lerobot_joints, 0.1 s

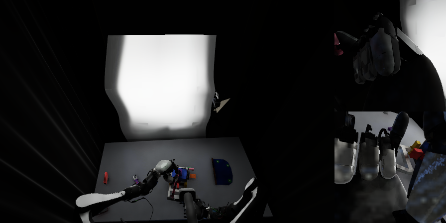R joints -82 -71 51 -23 56 108, 235 -48 176, 63 55 54, 14 -77 63, 23, tips 30 100 75, 33 50 79, 25 75 10, 40 75 -2, 55 74 -17. L joints 30 -53 37 -43 -29 68, 355 -10 217, -28 -94 -17, 95 -30 9, 6, tips 36 -89 66, 34 -55 68, 16 -73 11, 31 -72 -3, 44 -72 -18. Camera -56 55 1193, 70 -2 -71, -4 -100 -2
{"right_j1.pos": -81.5, "right_j2.pos": -70.9, "right_j3.pos": 50.7, "right_j4.pos": -23.0, "right_j5.pos": 55.5, "right_j6.pos": 108.3, "right_grip.pos": 25, "right_thumb_x.pos": 30.3, "right_thumb_y.pos": 100.3, "right_thumb_z.pos": 74.8, "right_index_x.pos": 32.9, "right_index_y.pos": 50.1, "right_index_z.pos": 79.3, "right_middle_x.pos": 24.8, "right_middle_y.pos": 74.8, "right_middle_z.pos": 9.9, "right_ring_x.pos": 40.1, "right_ring_y.pos": 74.7, "right_ring_z.pos": -1.6, "right_little_x.pos": 55.1, "right_little_y.pos": 74.2, "right_little_z.pos": -17.5, "left_j1.pos": 29.8, "left_j2.pos": -52.9, "left_j3.pos": 37.4, "left_j4.pos": -43.0, "left_j5.pos": -29.5, "left_j6.pos": 68.3, "left_grip.pos": 7, "left_thumb_x.pos": 35.7, "left_thumb_y.pos": -89.4, "left_thumb_z.pos": 66.0, "left_index_x.pos": 34.2, "left_index_y.pos": -55.4, "left_index_z.pos": 67.5, "left_middle_x.pos": 16.2, "left_middle_y.pos": -72.7, "left_middle_z.pos": 10.9, "left_ring_x.pos": 30.5, "left_ring_y.pos": -72.4, "left_ring_z.pos": -3.5, "left_little_x.pos": 43.9, "left_little_y.pos": -71.9, "left_little_z.pos": -17.8}

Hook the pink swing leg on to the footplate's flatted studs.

{"right_j1.pos": -81.5, "right_j2.pos": -80.5, "right_j3.pos": 53.1, "right_j4.pos": -18.3, "right_j5.pos": 60.8, "right_j6.pos": 107.1, "right_grip.pos": 31, "right_thumb_x.pos": 30.4, "right_thumb_y.pos": 99.8, "right_thumb_z.pos": 74.7, "right_index_x.pos": 32.9, "right_index_y.pos": 50.3, "right_index_z.pos": 79.3, "right_middle_x.pos": 24.8, "right_middle_y.pos": 74.8, "right_middle_z.pos": 9.9, "right_ring_x.pos": 40.1, "right_ring_y.pos": 74.7, "right_ring_z.pos": -1.6, "right_little_x.pos": 55.1, "right_little_y.pos": 74.2, "right_little_z.pos": -17.5, "left_j1.pos": 29.8, "left_j2.pos": -52.9, "left_j3.pos": 37.4, "left_j4.pos": -43.0, "left_j5.pos": -29.5, "left_j6.pos": 68.3, "left_grip.pos": 0, "left_thumb_x.pos": 35.7, "left_thumb_y.pos": -89.5, "left_thumb_z.pos": 66.1, "left_index_x.pos": 34.2, "left_index_y.pos": -55.4, "left_index_z.pos": 67.5, "left_middle_x.pos": 16.2, "left_middle_y.pos": -72.7, "left_middle_z.pos": 10.9, "left_ring_x.pos": 30.5, "left_ring_y.pos": -72.4, "left_ring_z.pos": -3.5, "left_little_x.pos": 44.0, "left_little_y.pos": -71.9, "left_little_z.pos": -17.7}
